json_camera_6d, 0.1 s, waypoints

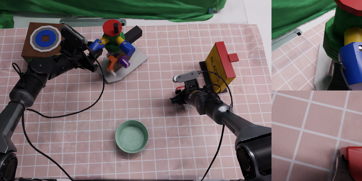R 183 7 955, -16 -14 98, 96 -27 11, 42. L -136 -139 807, 56 -42 72, 76 60 -23, 35. Camera 912, 1 -37 -93
{"right": {"position": [0.183, 0.007, 0.955], "rotation": [-0.251, -0.952, -0.175, 0.956, -0.272, 0.113], "gripper": 0.042}, "left": {"position": [-0.136, -0.139, 0.807], "rotation": [0.334, -0.675, -0.659, 0.762, 0.604, -0.234], "gripper": 0.035}}

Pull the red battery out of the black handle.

{"right": {"position": [0.187, 0.015, 0.962], "rotation": [-0.228, -0.962, -0.151, 0.963, -0.246, 0.114], "gripper": 0.000}, "left": {"position": [-0.140, -0.141, 0.808], "rotation": [0.323, -0.679, -0.660, 0.774, 0.590, -0.228], "gripper": 0.000}}
